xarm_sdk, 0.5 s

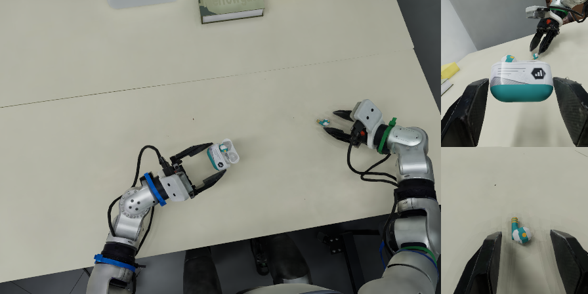R 349 -256 22, 59 57 -57, 70 -72 0, 39. L 297 37 113, 30 -95 -1, -89 -28 -37, 53. Camera 157 56 747, 25 -6 -97, -20 -98 0
right.set_servo_cartesian([349.4, -256.0, 21.8, -179.8, -55.2, 44.0])
right.set_gripper_position(407)
left.set_servo_cartesian([296.6, 36.6, 113.3, -91.4, -68.2, -161.2])
left.set_gripper_position(558)

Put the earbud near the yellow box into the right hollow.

right.set_servo_cartesian([349.6, -252.0, 5.1, -178.9, -55.0, 43.7])
left.set_servo_cartesian([296.5, 36.6, 113.5, -91.4, -68.1, -161.3])
left.set_gripper_position(135)
